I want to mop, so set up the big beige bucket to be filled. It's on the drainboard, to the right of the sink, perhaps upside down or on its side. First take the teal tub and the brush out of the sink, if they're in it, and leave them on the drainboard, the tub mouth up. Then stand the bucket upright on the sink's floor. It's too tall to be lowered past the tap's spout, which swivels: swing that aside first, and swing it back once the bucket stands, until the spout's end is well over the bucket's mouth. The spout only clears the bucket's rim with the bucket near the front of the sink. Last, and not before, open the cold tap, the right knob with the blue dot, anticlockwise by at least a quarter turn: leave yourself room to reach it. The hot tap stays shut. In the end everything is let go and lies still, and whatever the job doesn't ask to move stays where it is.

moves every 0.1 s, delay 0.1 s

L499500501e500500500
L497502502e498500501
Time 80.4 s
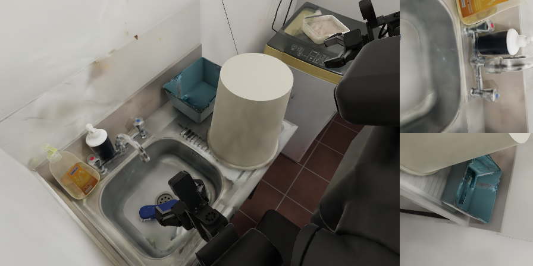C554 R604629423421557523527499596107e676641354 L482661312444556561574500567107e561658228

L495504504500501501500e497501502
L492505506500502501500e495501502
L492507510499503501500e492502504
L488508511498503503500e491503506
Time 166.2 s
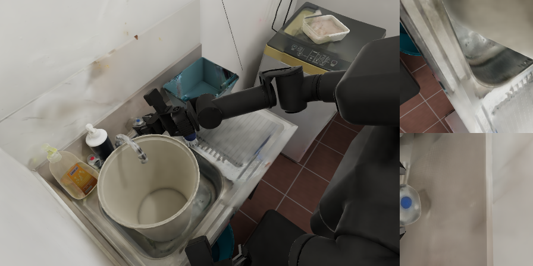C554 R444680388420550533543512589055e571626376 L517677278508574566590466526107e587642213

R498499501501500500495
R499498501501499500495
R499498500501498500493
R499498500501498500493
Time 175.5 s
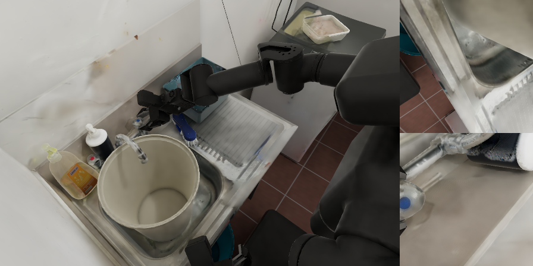C554 R444681390422563501478472593045e566612381 L517677278508574566590466526107e587642213

R498498494511483500500
R499499494505490500518
R499499494501497500517
R499499496500500501512
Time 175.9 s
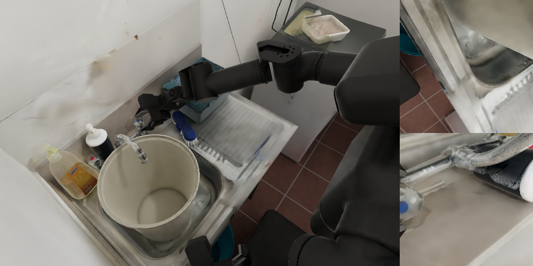C554 R444680389423564494463462585054e565611380 L517677278508574566590466526107e587642213

hold
hold
hold
hold
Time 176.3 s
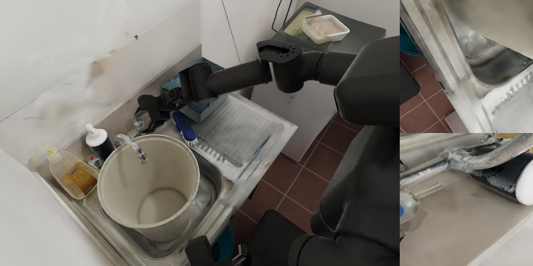C554 R444680388423563494463462585062e565611381 L517677278508574566590466526107e587642213

R501499501e500499501
R502496501e503496507
R505490504e507493515
R509485505499501500500e512489522
R512480505e516486527
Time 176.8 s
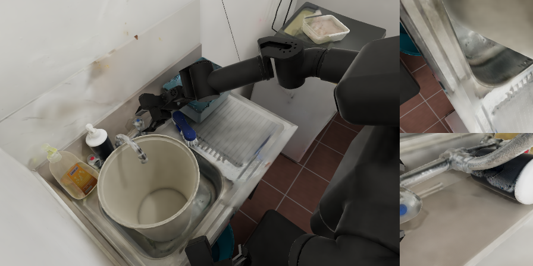C554 R446678389423563494463462585062e567609385 L517677278508574566590466526107e587642213

R515476503e519484529
R518474502e521483529
R520474501e523483527
R521476499e522484524
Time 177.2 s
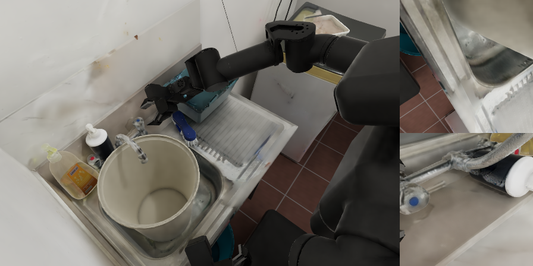C554 R454669390423563495464463585062e576603396 L517677278508574566590466526107e587642213

R520479497501499501500e520486520
R516483498e516489515
R511489499e510493509
R505495499e504497504
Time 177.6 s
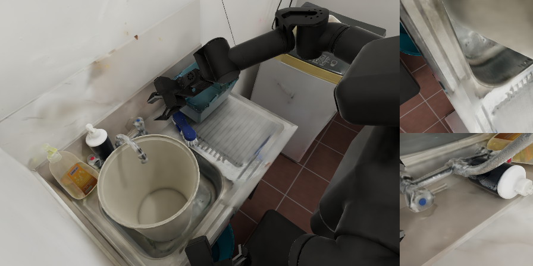C554 R460663390422563495463462585062e582599403 L517677278508574566590466526107e587642213

R501498499
hold
hold
hold
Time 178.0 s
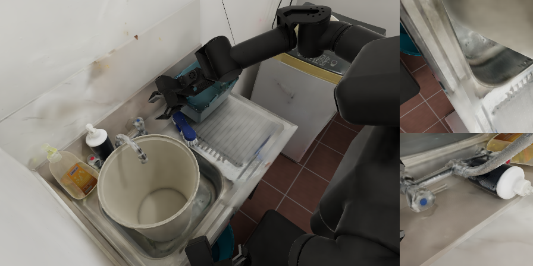C554 R460662389422563495463462585062e583598403 L517677278508574566590466526107e587642213

hold
hold
hold
hold
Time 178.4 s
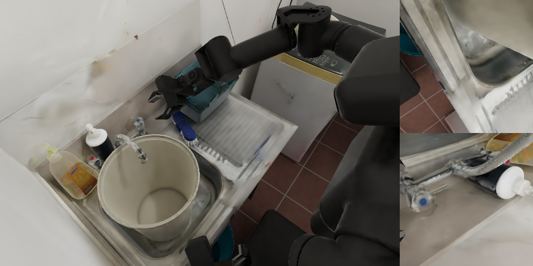C554 R460662389422563494463462585062e583598403 L517677278508574566590466526107e587642213

hold
hold
hold
hold
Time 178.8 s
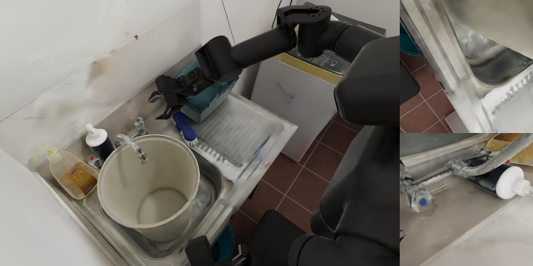C554 R460662389422563494463462585062e583598403 L517677278508574566590466526107e587642213

hold
hold
hold
hold
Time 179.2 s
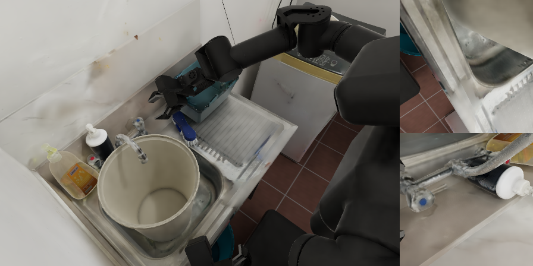C554 R460662389422563494463462585062e583598403 L517677278508574566590466526107e587642213

done
